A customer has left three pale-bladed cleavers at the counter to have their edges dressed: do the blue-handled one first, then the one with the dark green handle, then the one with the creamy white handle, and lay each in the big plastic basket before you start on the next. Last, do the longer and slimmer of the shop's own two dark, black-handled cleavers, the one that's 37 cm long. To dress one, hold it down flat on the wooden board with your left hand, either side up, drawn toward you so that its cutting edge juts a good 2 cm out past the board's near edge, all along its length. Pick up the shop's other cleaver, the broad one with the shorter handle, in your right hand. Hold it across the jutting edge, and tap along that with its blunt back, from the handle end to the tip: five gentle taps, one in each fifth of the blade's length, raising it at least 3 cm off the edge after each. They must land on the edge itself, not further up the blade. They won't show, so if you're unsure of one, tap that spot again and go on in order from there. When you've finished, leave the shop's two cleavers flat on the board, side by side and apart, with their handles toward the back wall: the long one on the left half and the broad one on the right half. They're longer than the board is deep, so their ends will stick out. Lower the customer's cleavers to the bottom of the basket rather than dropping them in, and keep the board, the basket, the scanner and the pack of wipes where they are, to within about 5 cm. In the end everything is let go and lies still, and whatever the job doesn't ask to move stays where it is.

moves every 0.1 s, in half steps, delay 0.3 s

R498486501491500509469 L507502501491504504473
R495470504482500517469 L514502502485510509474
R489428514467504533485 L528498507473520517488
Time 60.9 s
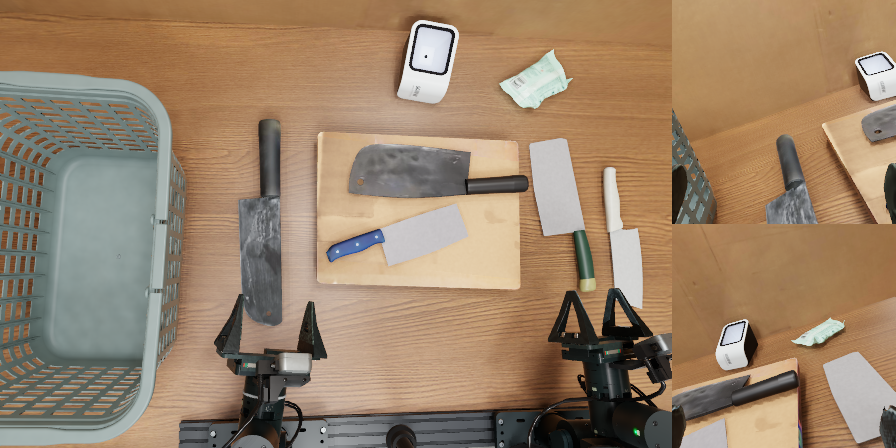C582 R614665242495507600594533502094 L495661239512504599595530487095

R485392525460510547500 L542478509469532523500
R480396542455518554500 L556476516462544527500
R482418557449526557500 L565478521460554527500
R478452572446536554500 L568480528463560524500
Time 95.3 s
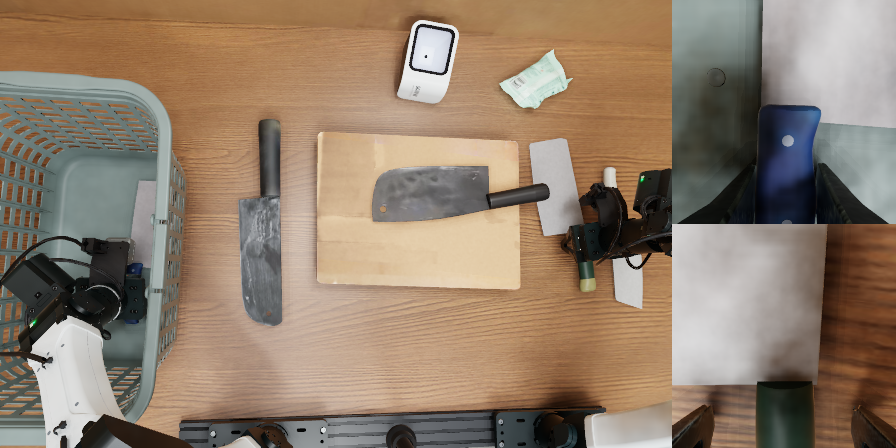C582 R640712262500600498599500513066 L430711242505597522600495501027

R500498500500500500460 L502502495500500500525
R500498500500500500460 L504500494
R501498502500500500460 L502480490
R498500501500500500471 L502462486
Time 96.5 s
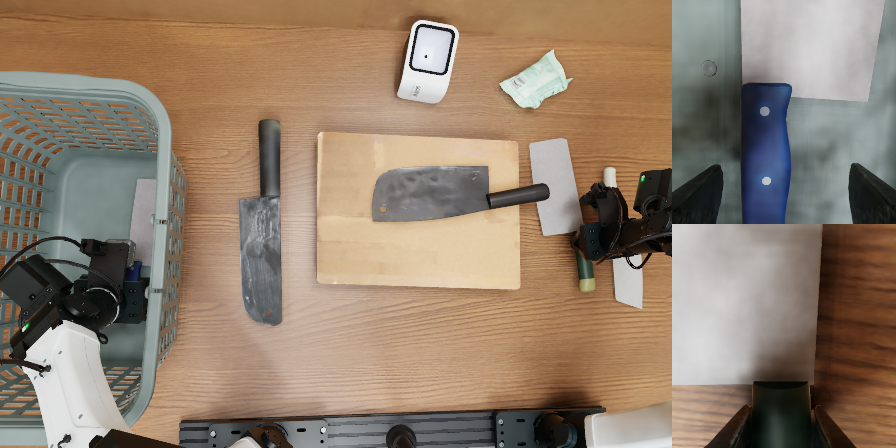C582 R640712262500600498599500513027 L432706241507598521600493499060

L484478503505498506500
L487484501504498505500
L491492500
L497498499
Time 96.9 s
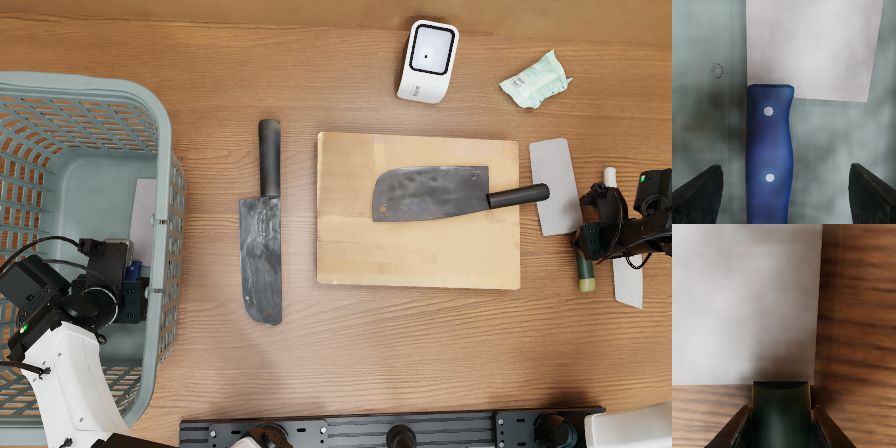C582 R640712262500600498599500513027 L431704241506597522600494499060

hold
hold
hold
R509474500 L495474518507502506500
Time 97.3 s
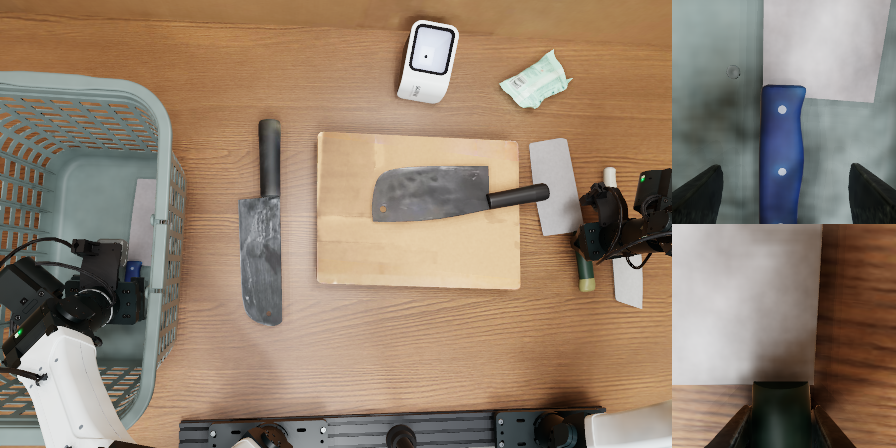C582 R640712262500600498599500513027 L430703241504597523600496500060

R516448501 L488448536516504510500
R531414505 L483414572531508519505
R546386514509498496490 L481396597540512525505
R541366532522506499490 L489384615548516528500
R526354545534514502490 L501382621552518527500
R491358561545528512490 L514376615553520524500
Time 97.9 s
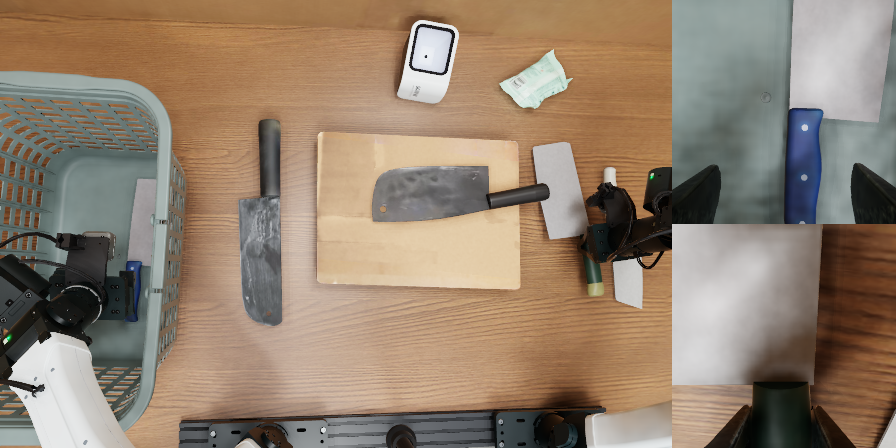C582 R642707260498600491599503512027 L426693247496594533600504499063

R460366571552540522490 L522372609551520520500
R427378576553548537490 L535366599551522520500
R407382576551552547490 L542360595551522520500
R389378580550550556490 L554356583550524518500
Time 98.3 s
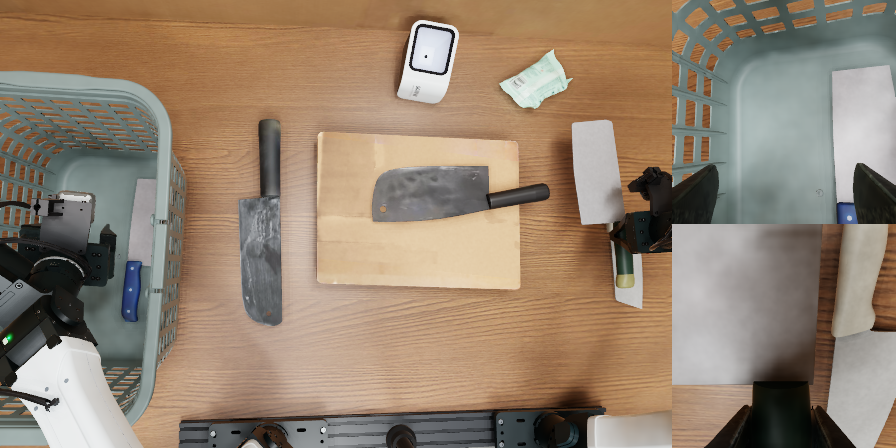C582 R645690266496600502600504505027 L423673266483578560596526493064

R375372578547548564490 L560354576550526518500
R368366563541542569490 L569354563549528519500
R364366550534536574490 L576356555549530519500
R361370529524528579490 L593362547546534518500
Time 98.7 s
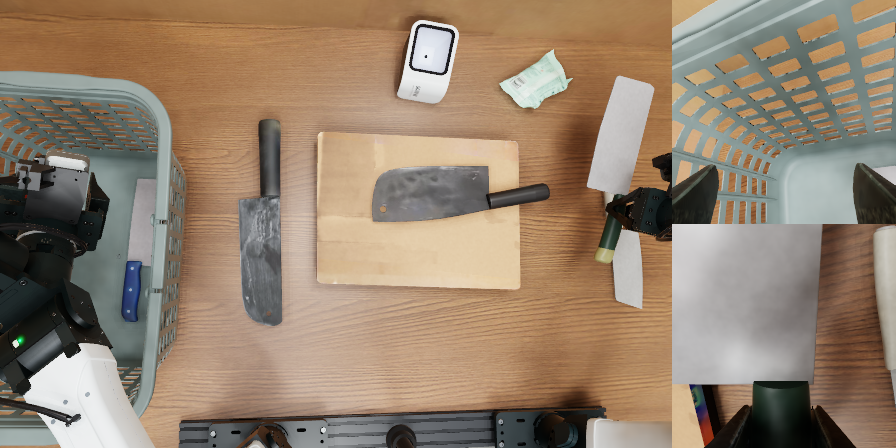C582 R634679277480595525595525482027 L427648281481554582590543493064

R358374513516520583490 L607368541544536519500
R356378494507512583490 L632410533541544516500
R356378483503506582490 L650448528536550516500
R354376466498498580490 L668500519522558510500
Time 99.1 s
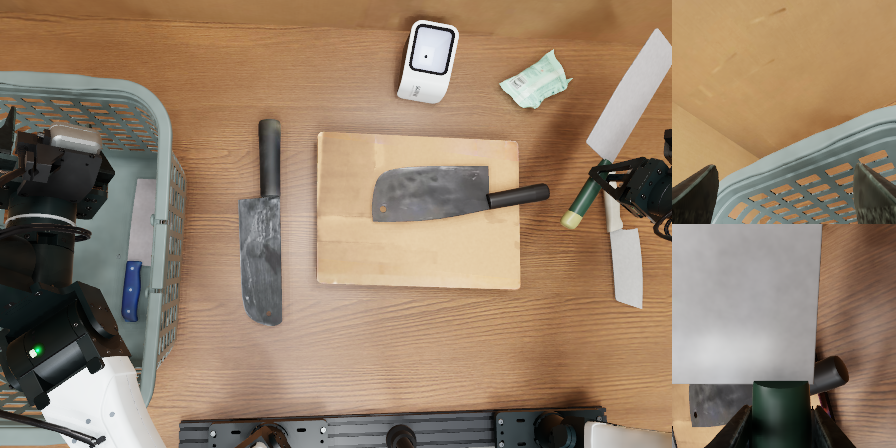C582 R616665287459579545578557472027 L437623290489525596580559494064

R356378452492490579490 L676542518509562505500
R361386434486482575490 L678558508504564505500
R365396424482478570490 L679560496503566505500
R373410411477472564490 L680560478503566505500
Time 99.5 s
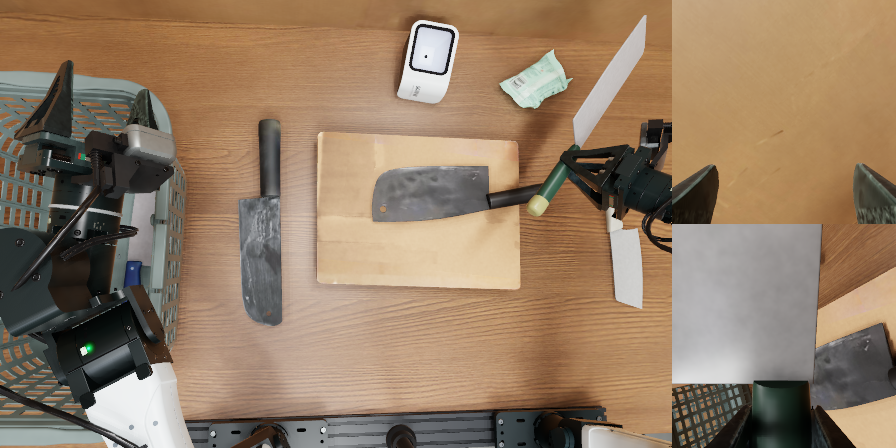C582 R595653288435559548550581468027 L460607294513500599570571491064

R378422402474466558490 L678562466503566505500
R397432402476466549490 L673566451503566505500
R414438405479466541490 L669570441501566506500
R436442415486470531490 L662574427501566506500
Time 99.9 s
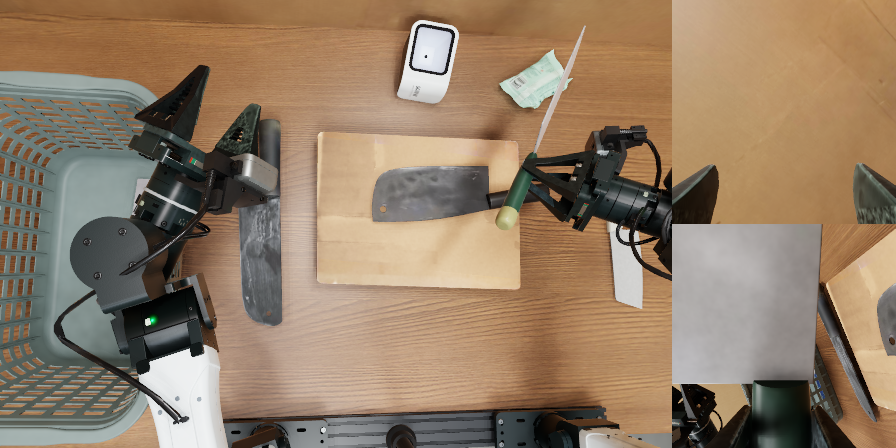C582 R575645281416540537525589462027 L489612293546495589560576474064

R451446423491474524490 L657574416502566508500
R470450441501482517490 L649574402502566508500
R483452455508486512490 L640572393502564508500
R493452466511490510490 L621570391502560508500
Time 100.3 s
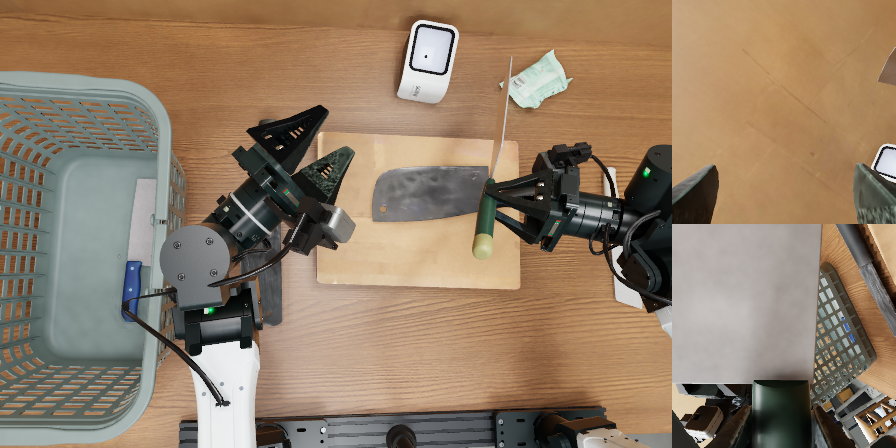C582 R562642272406528520515586451027 L515618284574492567544580461064

R495454469515492508490 L606568391502558508500
R495456469515492508490 L582560407501548506500
R495456469517492508490 L564556420498540505500
R496460473514492507490 L539544447495524503500
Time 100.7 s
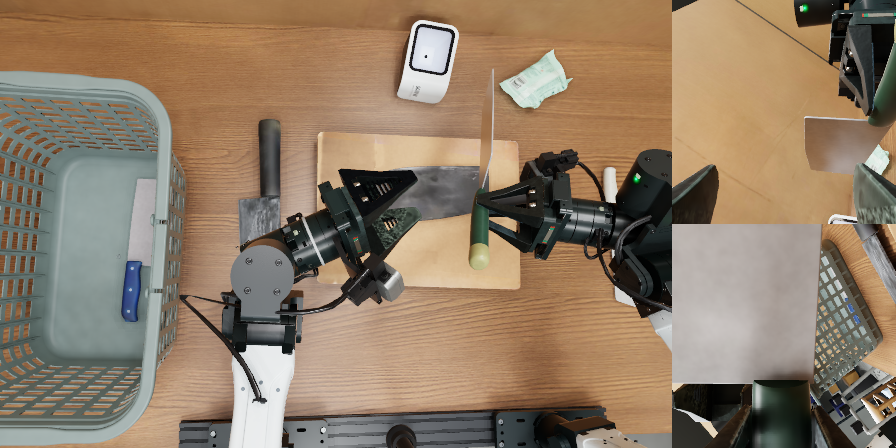C582 R559642269405526516514584447027 L537625268592493538526585454064

R496474482509494505490 L521536470492514502500
R498492492 L512528483492506502500
R500504500 L510528489492504502500
R501506502 L509528491491502500500
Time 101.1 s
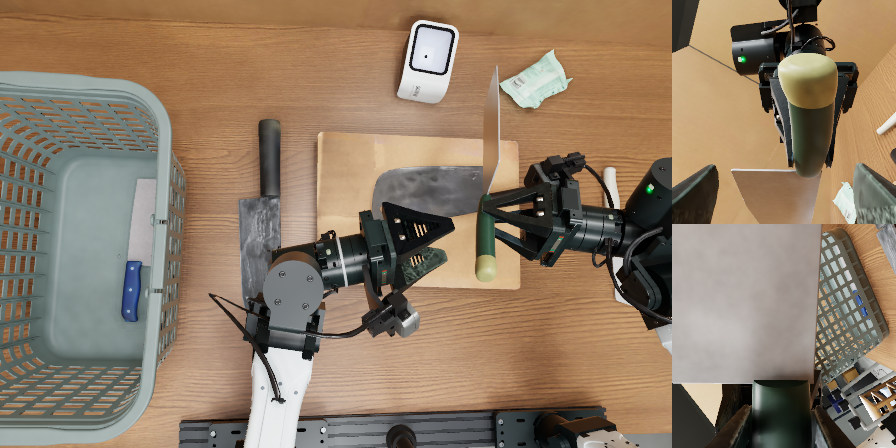C582 R559636266404522515512587453027 L546629257598494519515587453064

R500504504 L510530493489502501500
R500504504 L507524497489502501500
R500504504 L504516500492500502500
R502504504 L503512501494500501500
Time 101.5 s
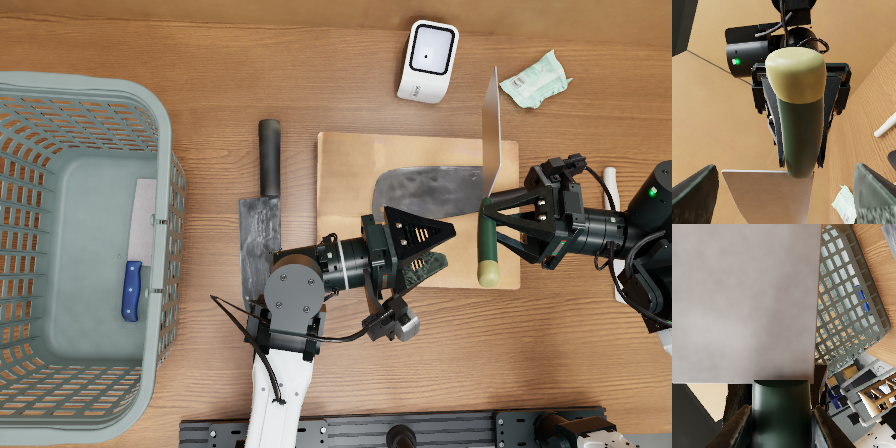C582 R559635265403521514512588453027 L546630256598494518514587453064

R501504502 L503508501
R501504502 L501504502
R501504502 L500504504
R501504502 L500504504
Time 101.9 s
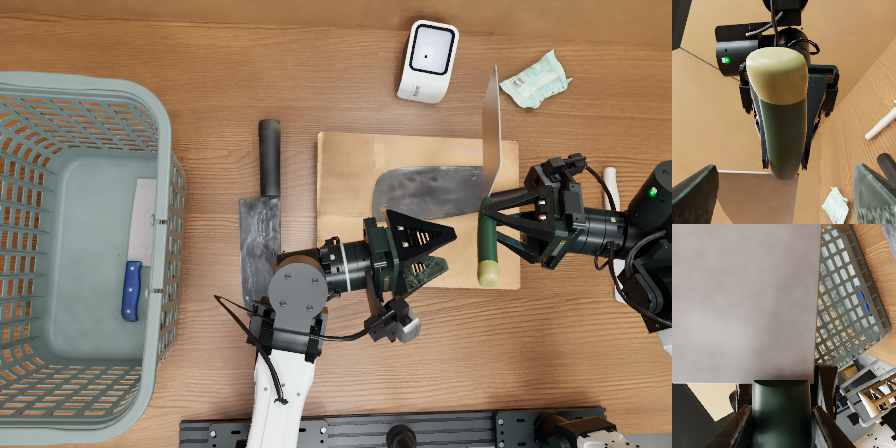C582 R559635265403521514512588454027 L547632255598495517513586450064

R501502502 L500504504
R499502503 L500504504
hold
hold
hold
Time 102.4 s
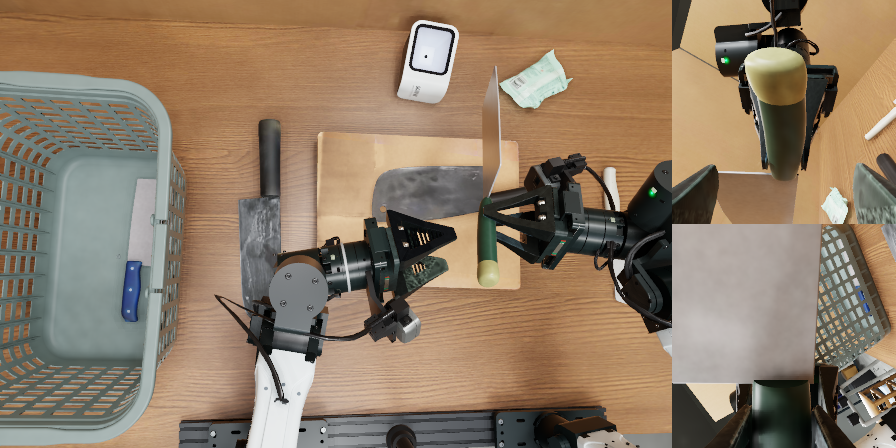C582 R559636265403521514512588453027 L547632255598495517513586450064

hold
L522498505498502501500
L546496509
L558490515500502504500
L554476521508498503500
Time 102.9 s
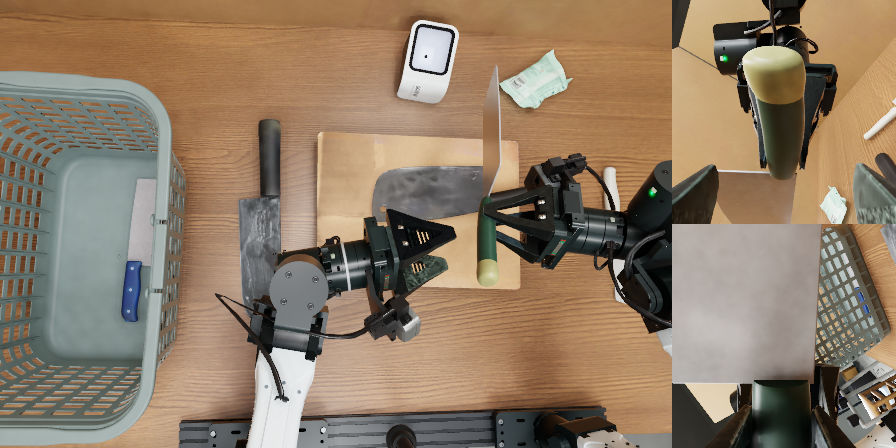C582 R559636265403521514512588453027 L548633255598495517513585449064

L541468523516496501500
L536472521513496500500
L522476519512496501500
L509476515511496499500
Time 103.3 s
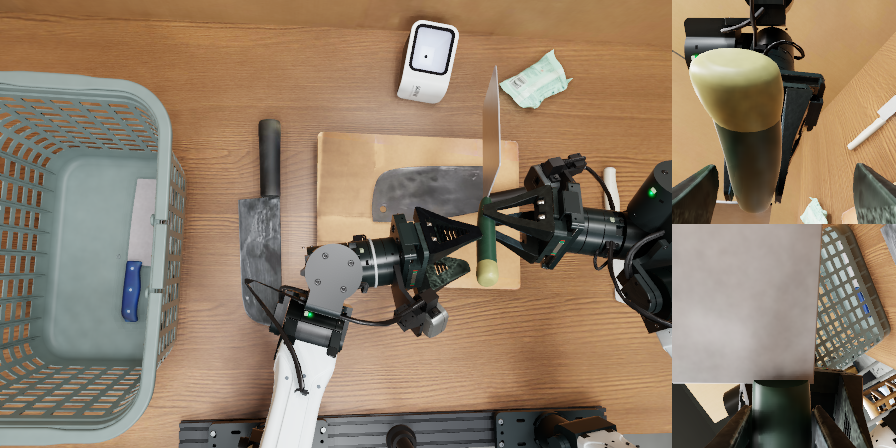C582 R558636265403521514512588453027 L557635255599498513509582444064

L503474512511498499500
L502476510511498499500
L502474508511498499500
L502476508511498499500
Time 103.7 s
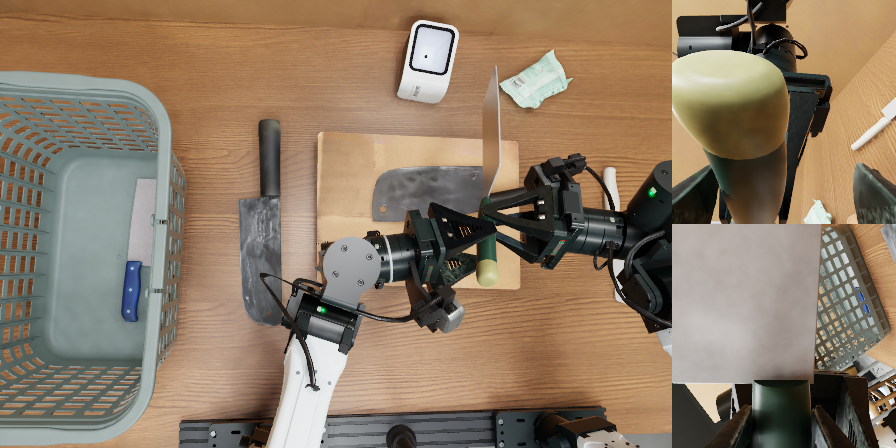C582 R558636265403521514512588453027 L560635257599499514508583444064

L501480506508498498500
L501488502
L500494500
L500496500
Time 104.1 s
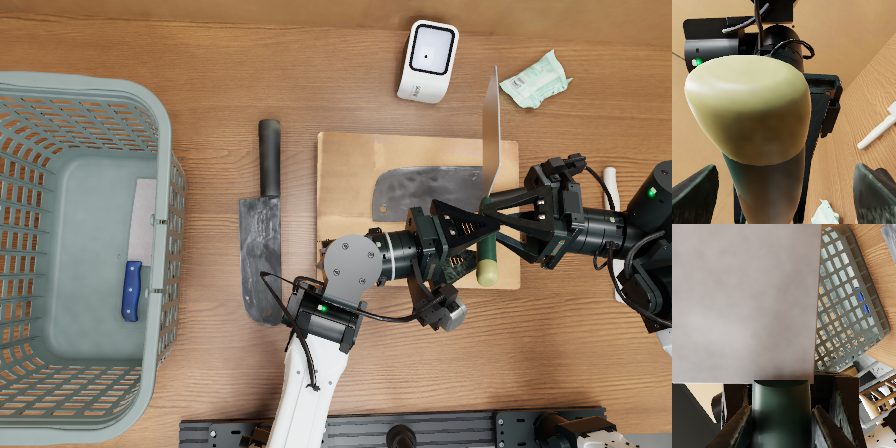C582 R558636265403521514512588453027 L560633258599499515509584447064

L500496500
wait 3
L499498498500502500460
L499498498500502500460
L499498498500502500460
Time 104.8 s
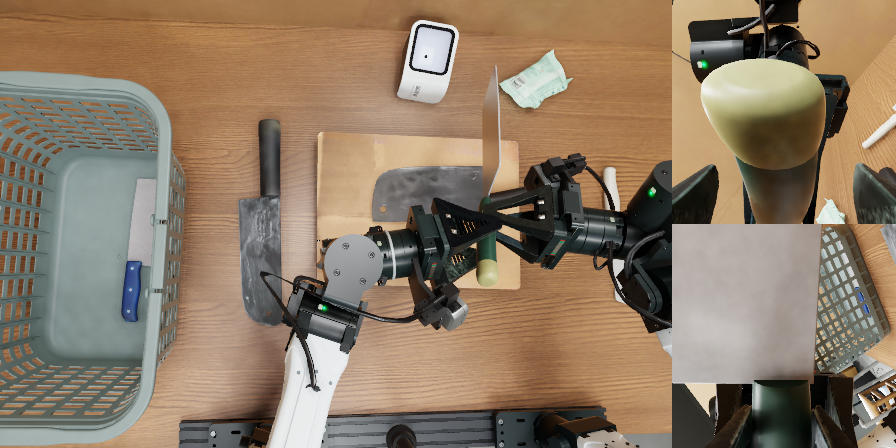C582 R558636265403521514512588453027 L560632258599498515509585448064

L501502497498502501470
L501502497498502501471
L501502497498502501471
hold
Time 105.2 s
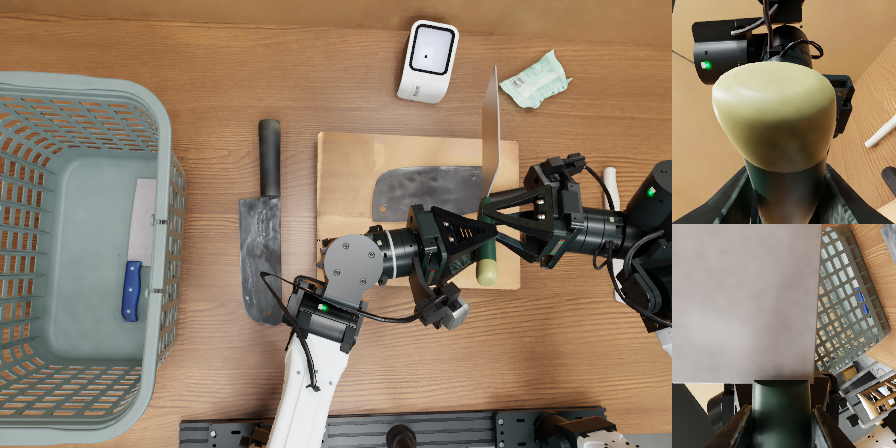C582 R558636265403521514512588454027 L560631258599498516510585449030

hold
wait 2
R500500500500500500540
R500498500502500499540
R502500499500500500530
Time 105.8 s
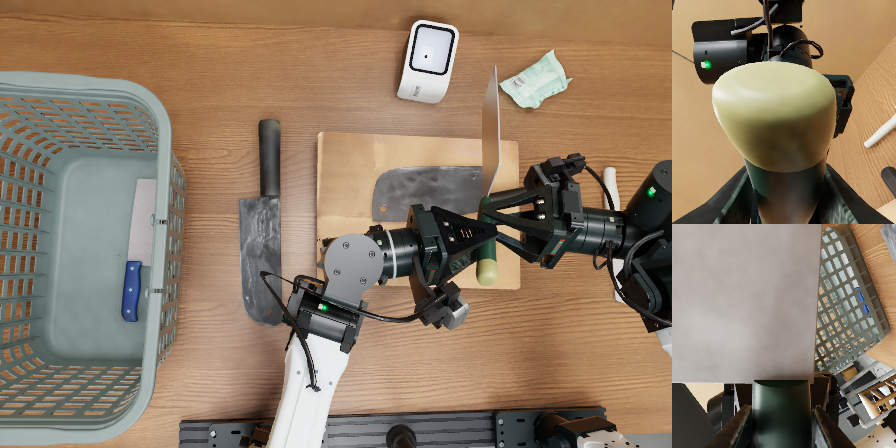C582 R558636265403521514512588453027 L560631258599498516510585448030

R503504501 L499488498508498498490
R503506501 L499488498510498498490
R503506501 L499488498510498498490
R530500497 L497492499506498499490
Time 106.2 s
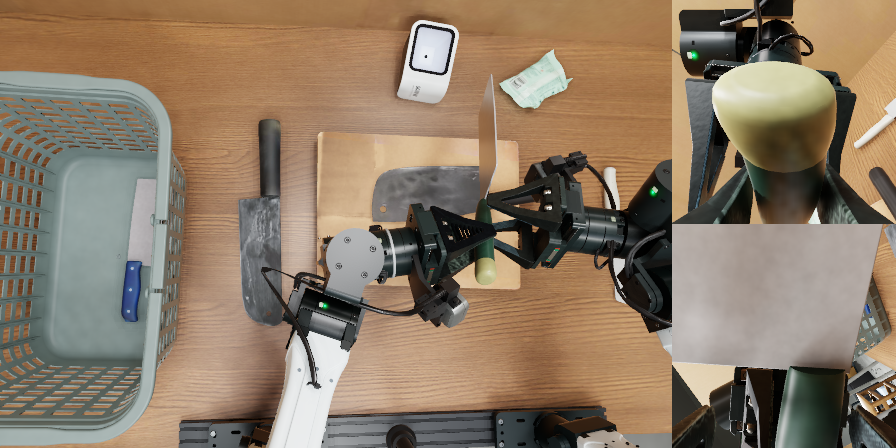C582 R558635265403520514512589455065 L560633258599500514508583444030

R558494493 L497496499
R566484494 L497496499
R560474496514498502500 L497496499
R535478495516496501500 L499496498
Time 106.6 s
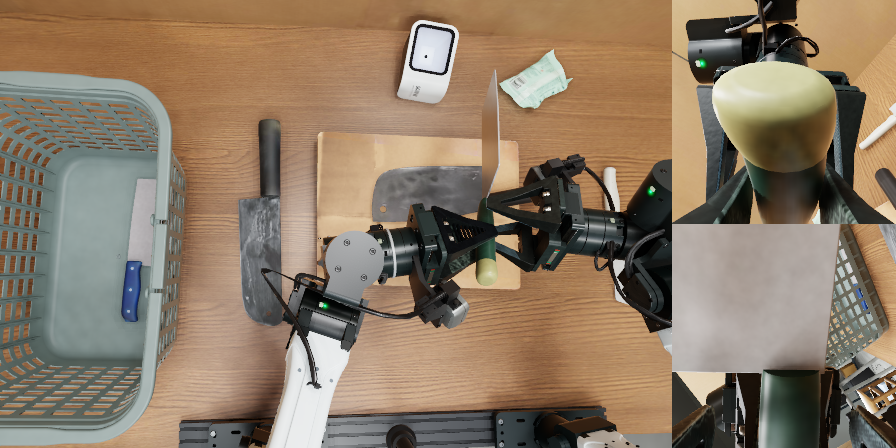C582 R560636264403522513513586451065 L560632258599499514509584447030

R518486501516496501500 L498496496
R508494503510498502500 L498496496
R508500503 L498496496
R508502503
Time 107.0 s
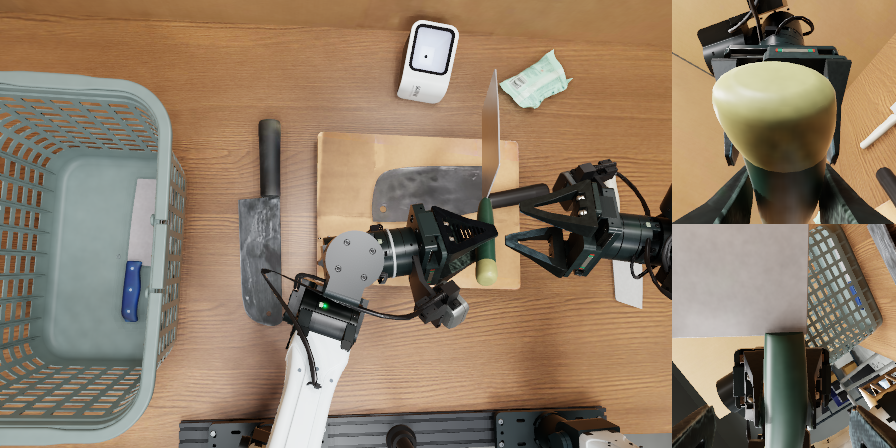C582 R568634263403522513513586451065 L560632258599499514509585447030

R508502503
R506502504
R503502503
R501504502
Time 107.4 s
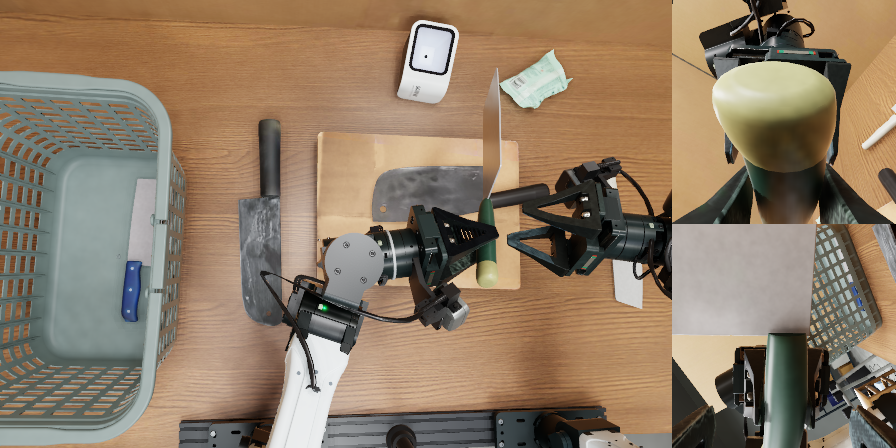C582 R568633263403521513513588454065 L560631258599498514509585448030

hold
hold
R500504500
R500504500
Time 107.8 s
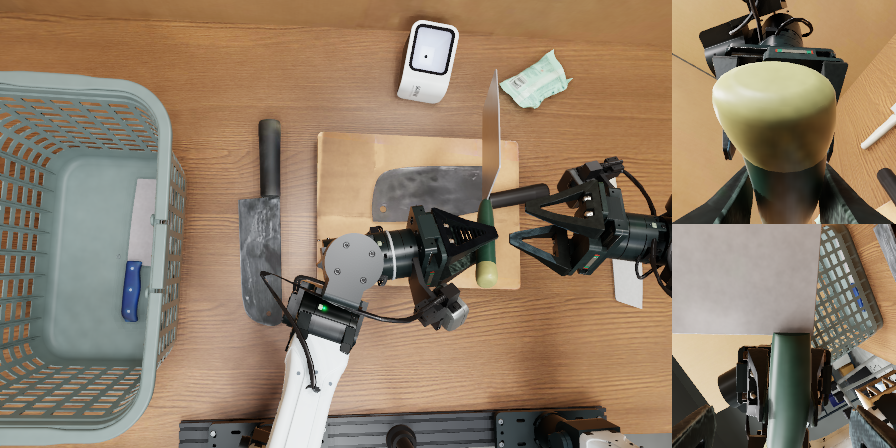C582 R569633263403521513513588455065 L560632258599499514509585448030

R500504500
R500504500
R500504500
R500504500
R513508518491510491500 L479486499497500499490
R524514537485522483500 L456470496
R539532570475540465500 L442442507465494492490
R549546592466552450500 L431420523434486486490
R553578595453560436500 L444426541400480478490
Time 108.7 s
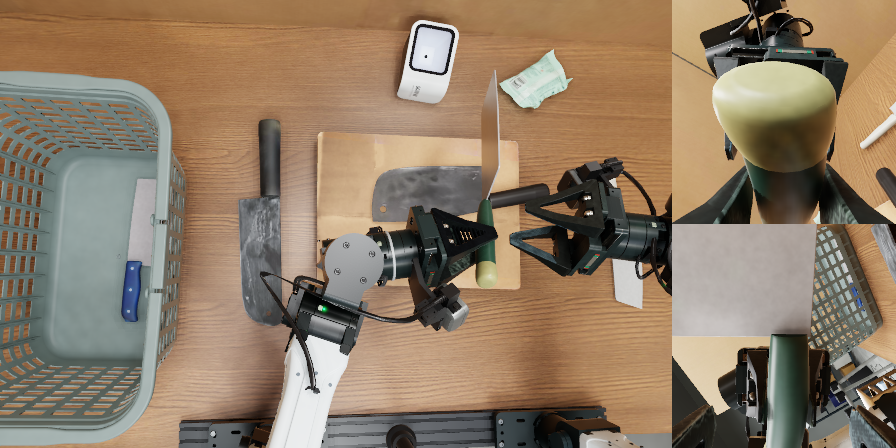C582 R570634264404523514513586451065 L560631258599499515509584447030

R555604591447562428500 L458430552383474471490
R556622573444560418500 L466446560373468464490
R552628555446554413500 L464460565366462463490
R554624535454548405500 L461472564364456459490
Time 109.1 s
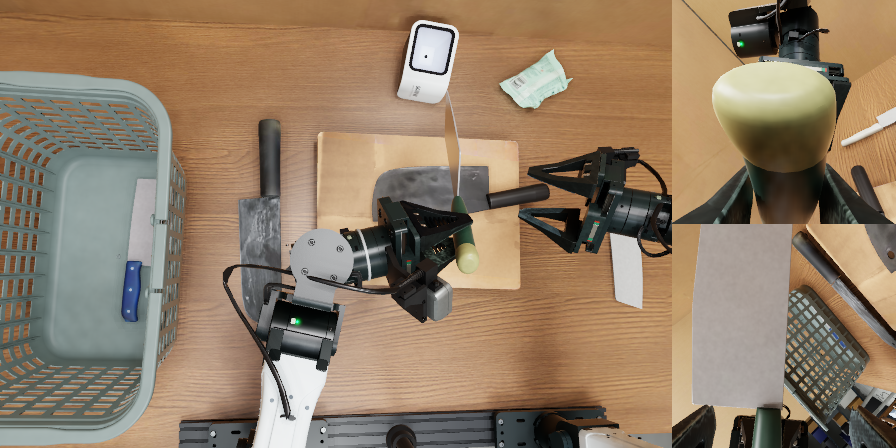C582 R576642276417548527518570430065 L551625261597502524518559421030

R559616523460544399500 L461478562368452458490
R564596514468538393500 L458502557369448459490
R567580511477532389500 L457522555369444459490
R563554513489522395500 L452550549370438463490
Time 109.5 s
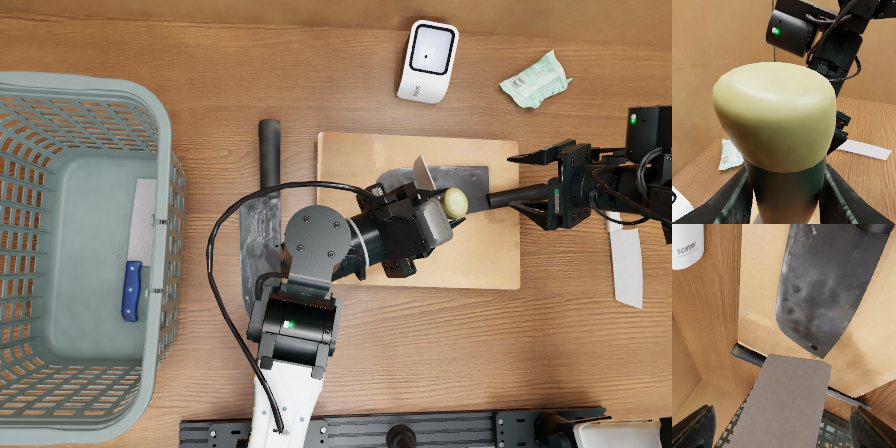C582 R581663282451585519521533408065 L546626269591513539540491409030

R558534515498514400500 L450570545371432465490
R548510518507510429500 L446590536371426469490
R536494516512506455500 L444600526373420473490
R528484513510506473500 L441602510376414480490
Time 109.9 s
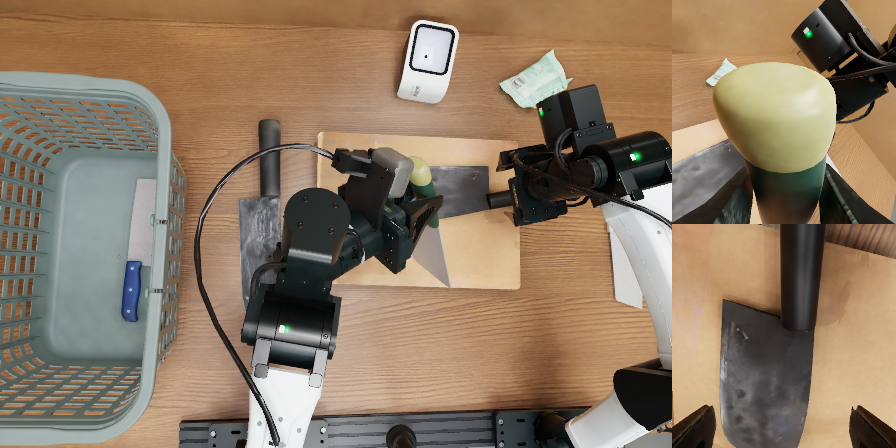C582 R587678281499600504521504402065 L540634272581533549556433452030

R519482509508504483500 L437602498380410483490
R514486507507502486500 L433600480386404491490
R511490504503500488500 L431604466388400497490
R507492501502500490500 L432608452392396506490
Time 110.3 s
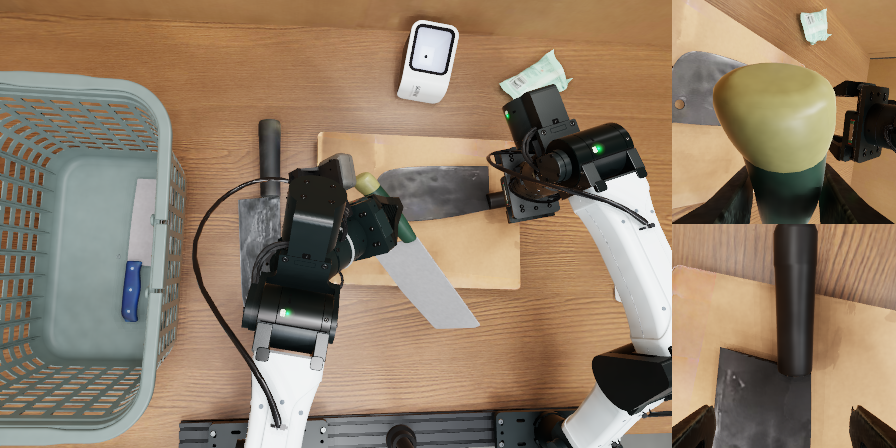C582 R590679283519598505519501402065 L532653269563564544558423528030

R501496502502500495500 L432614443397394515490
L445618457417410516490
L457624469436426514490
L474618477455448508490
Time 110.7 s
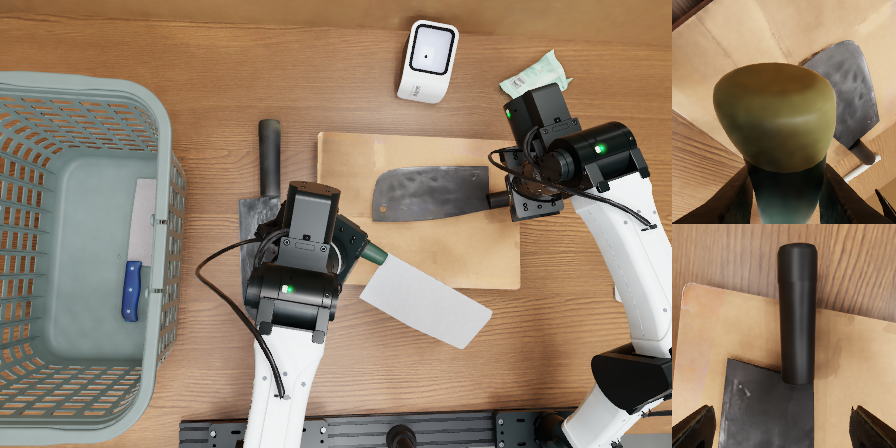C582 R592678283523597507518502402065 L521671258541589522535462586030

L484610481468464502490
L494584487479476497490
L499568487481482493490
L500548485481486493490
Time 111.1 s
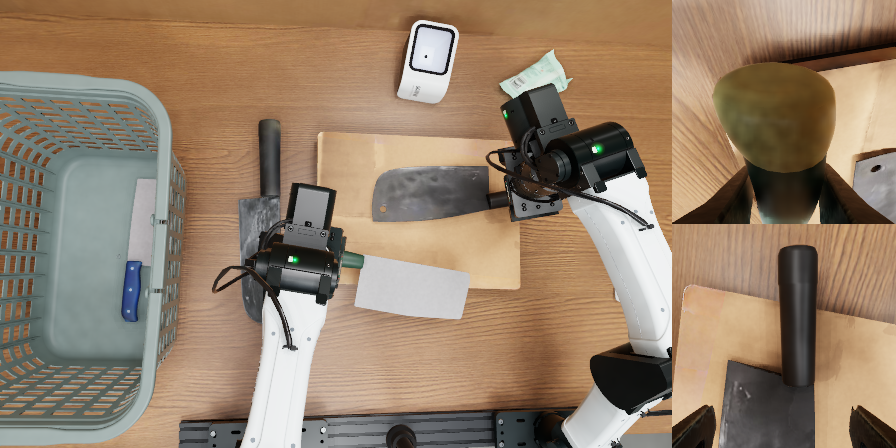C582 R592678283525597507518502402065 L515688254526596509509489599030

L500534487483488492490
L500526487483488492490
L501526488483490492490
L501526488485490492490
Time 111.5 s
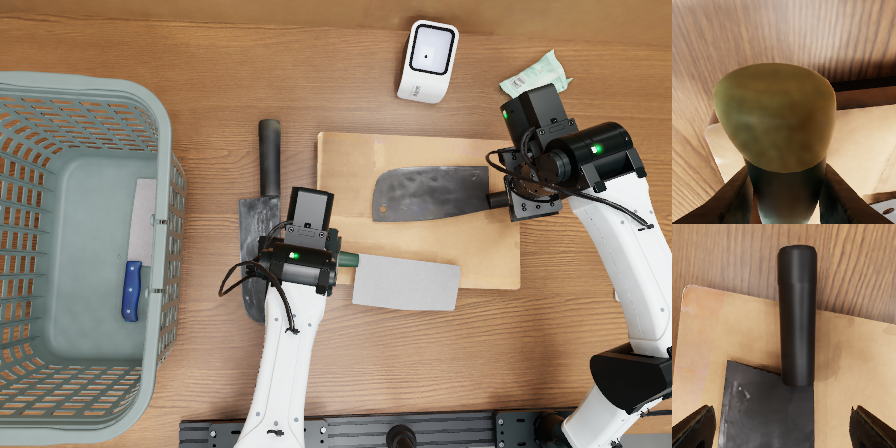C582 R592678283525597507518502402065 L514695254524597508505491599030

L501524488485490492490
L504518489488492492490
L509510491492494493490
L508504494495496494490
L505502496
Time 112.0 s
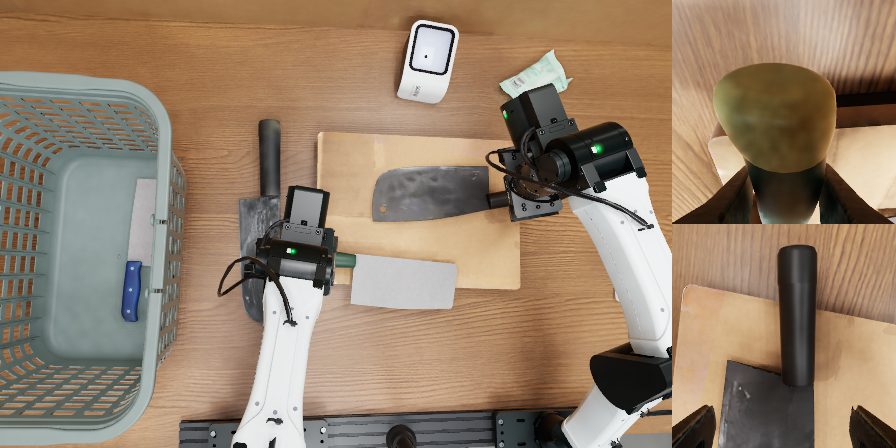C582 R592678283525597507518502402065 L513697253525597505502494600030

hold
hold
hold
hold
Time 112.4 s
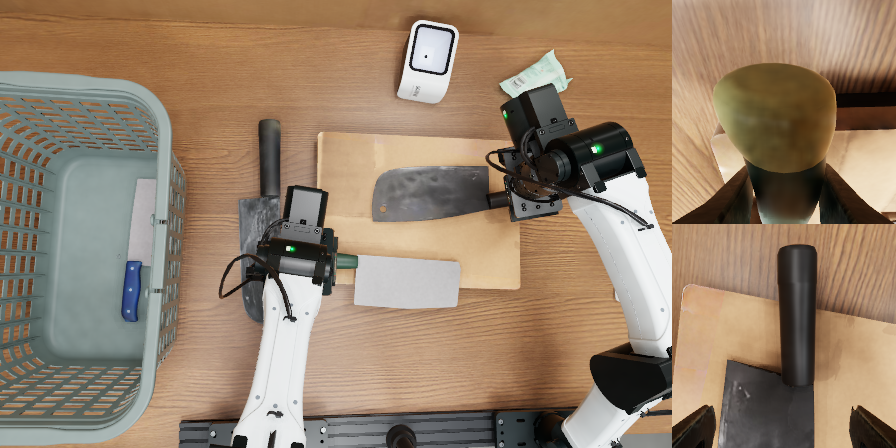C582 R592678283525597507518502402065 L514698252527596503500497600030

R503520501492498497500
R505540502483500497500
R510574498471500494500
R516596492464500493500
R518588492474500497500
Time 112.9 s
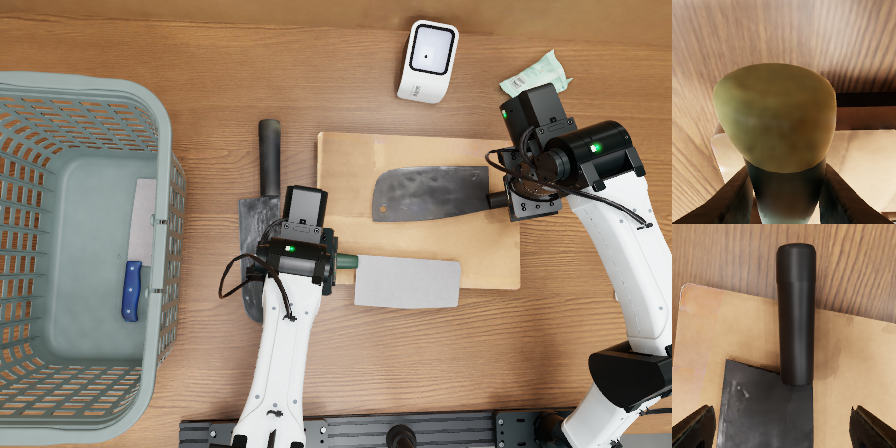C582 R592679283525597505518500402065 L514698252528596503500497600030

R517568494487498500500
R519544493
R520540491
R518522492
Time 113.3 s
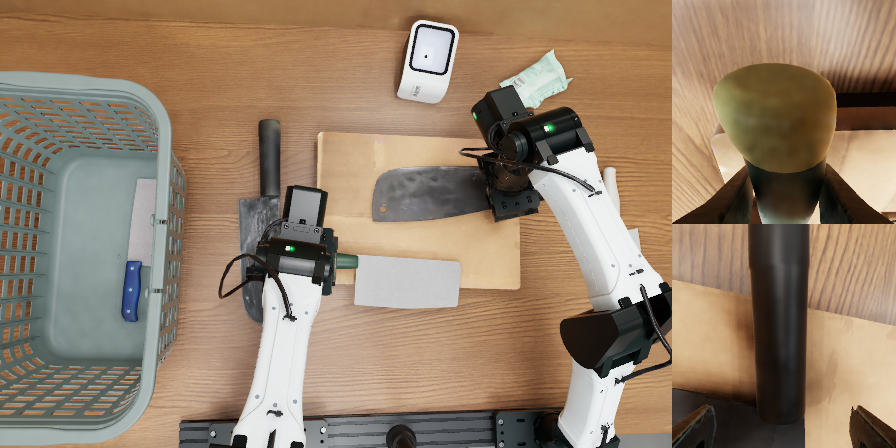C582 R592693281529595488518483403065 L514698252528596503500497600030

R500500500
R500500500500500500500
hold
R503506503
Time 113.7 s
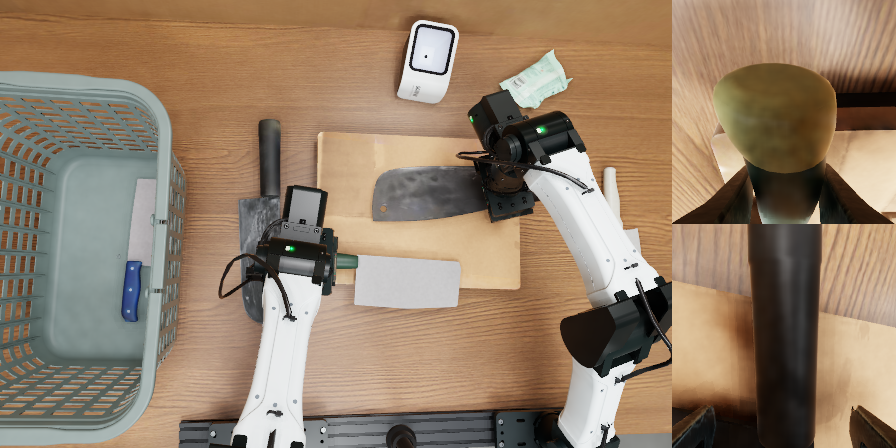C582 R592697281528595488518483403065 L514698252528596503500497600030

R503506503
R521504501
R535504499497502499500
R533508496
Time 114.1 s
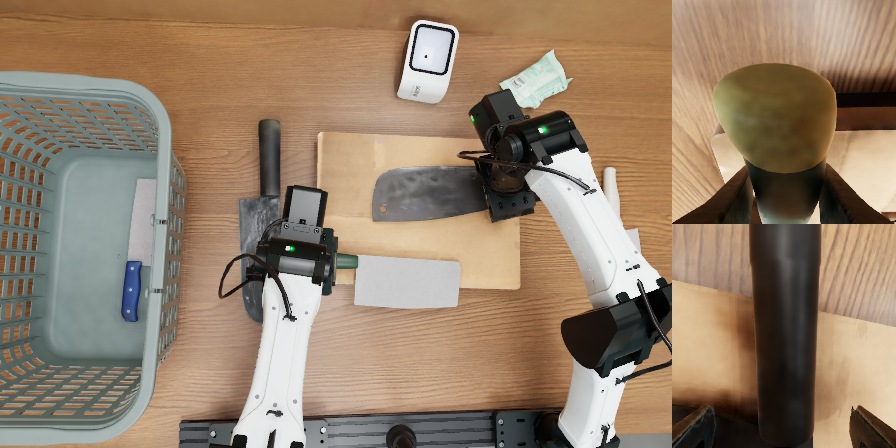C582 R592696281528595488518483403065 L514698252528596503500497600030

R526510499
R517514499
R510516498
R509516496
R507516497
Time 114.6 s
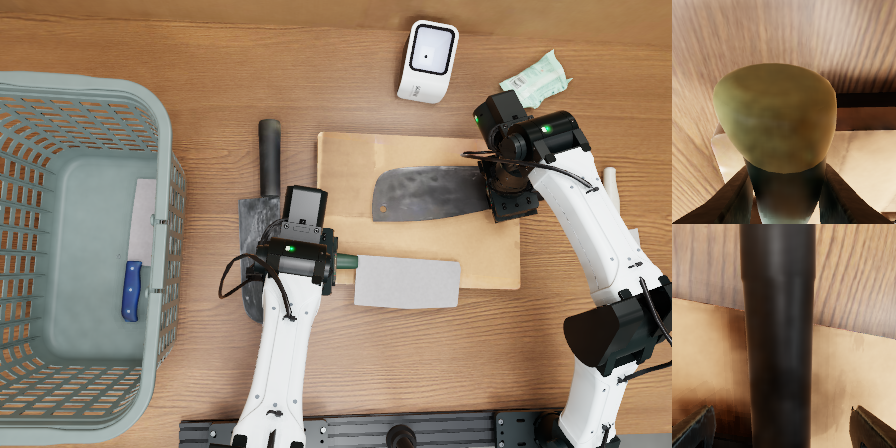C582 R594697281528595487518481403065 L514698252528596503500497600030

R506512495
R506510495
R506508495
R506508495
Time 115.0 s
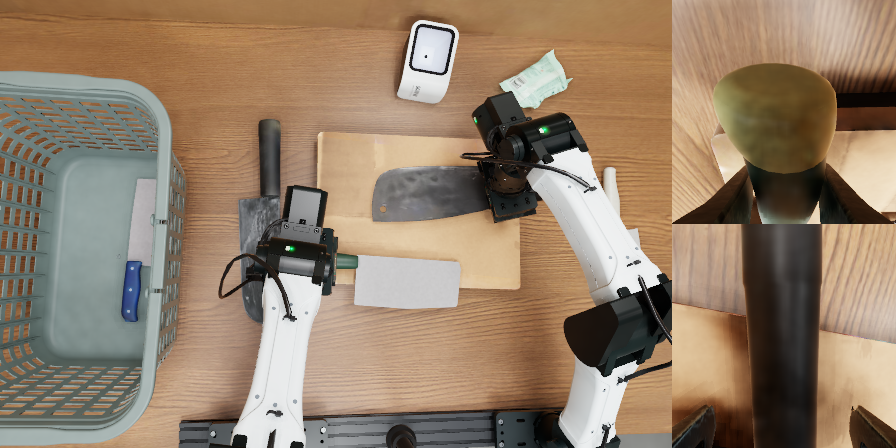C582 R595699281529595487517482403065 L514698252528596503500497600030

R506508495
R503504497
R502504495
R500504496
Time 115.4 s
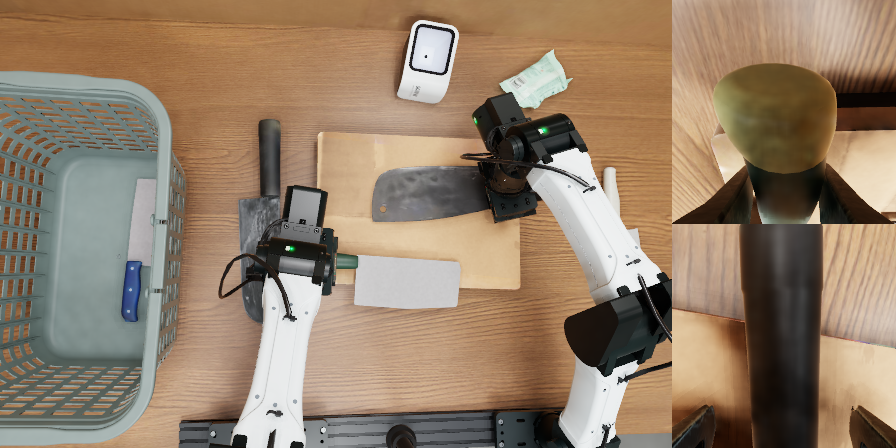C582 R595700281530595487517482403065 L514698252528596503500497600030

R500504496
R500502496
R500502496
R500502496
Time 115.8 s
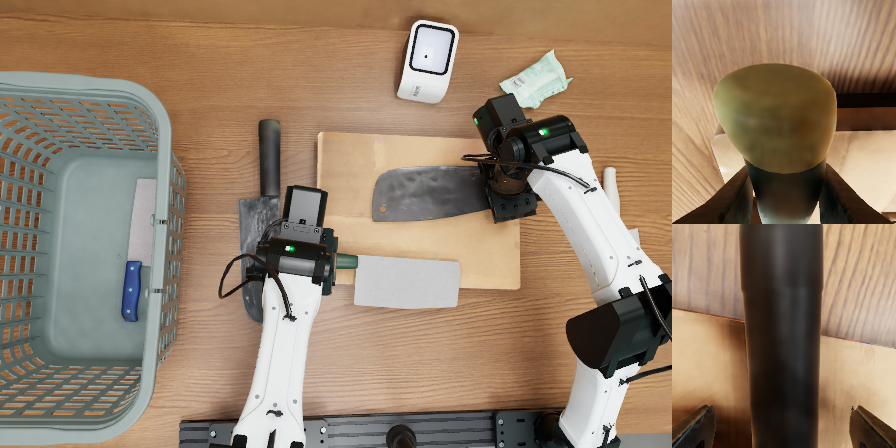C582 R595700281530595488517482403065 L514698252528596503500497600030

R501502497
R499502498
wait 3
R499506498499500503460
R499508498498500501460
R502504499500500500460
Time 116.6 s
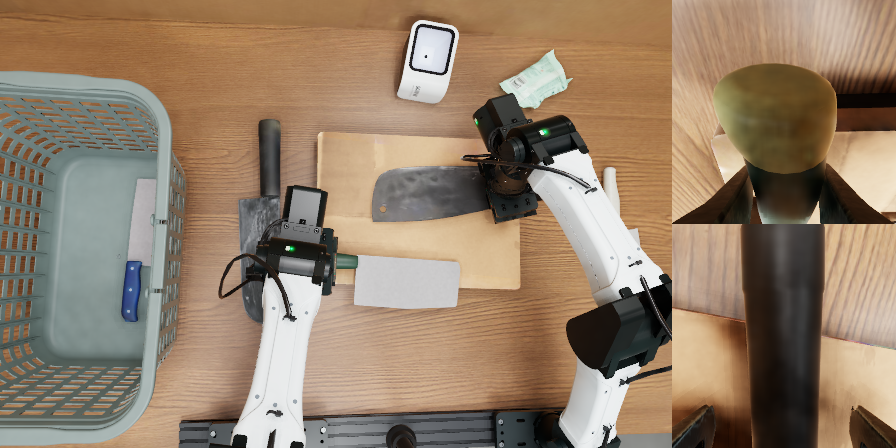C582 R595700281530595488518482403065 L514698252528596503500497600030

R503502503502502499469
R503502501501502497470
R503502501501502497470
R503502501
